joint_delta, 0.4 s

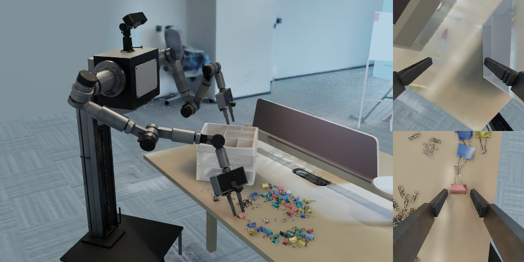R joints 150 -109 -85 -22 -36 65 53, 594 -198 22, 39 -24 -89, -52 -86 1, 41. L joints -108 -85 106 -134 -10 133 -23, 391 391 206, 29 -3 -96, 1 -100 4, 92. Camera 944 -1678 932, -32 88 -34, 94 34 0

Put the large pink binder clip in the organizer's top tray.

R512507503531503480509487
